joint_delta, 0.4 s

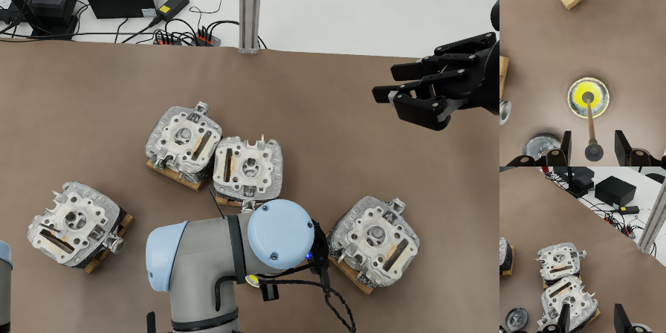R joints 63 -65 133 -74 124 23, 475 -208 519, 45 55 -70, 77 -63 0, 43. L joints -18 -148 -97 -69 -99 0, 287 -68 174, 1 1 -100, -98 -20 -1, 44. Camera 210 -29 846, 40 -1 -92, 4 -100 3

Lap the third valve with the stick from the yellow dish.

R500500500500500500501 L499500498500499500460
